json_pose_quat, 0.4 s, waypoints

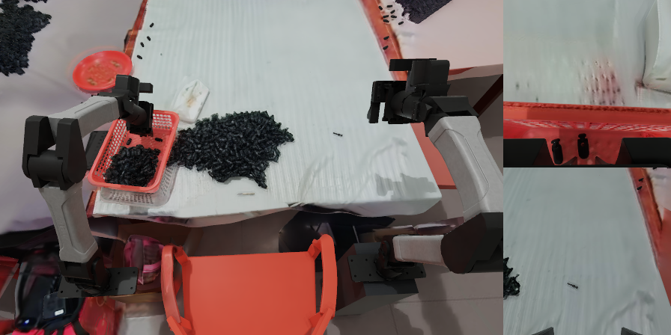R 340 -390 226, 76 -1 -65, -2 -100 -1, 74. L 472 309 23, 48 -8 -87, -12 -99 2, 19. Camera -183 -11 845, 52 -3 -85, -5 -100 0
{"right": {"position": [0.340, -0.390, 0.226], "rotation": [0.000, -0.908, 0.012, -0.419], "gripper": 0.074}, "left": {"position": [0.472, 0.309, 0.023], "rotation": [0.025, 0.966, -0.056, 0.251], "gripper": 0.019}}

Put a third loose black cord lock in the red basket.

{"right": {"position": [0.339, -0.390, 0.225], "rotation": [0.000, -0.908, 0.012, -0.418]}, "left": {"position": [0.465, 0.310, 0.097], "rotation": [0.025, 0.966, -0.056, 0.252], "gripper": 0.035}}
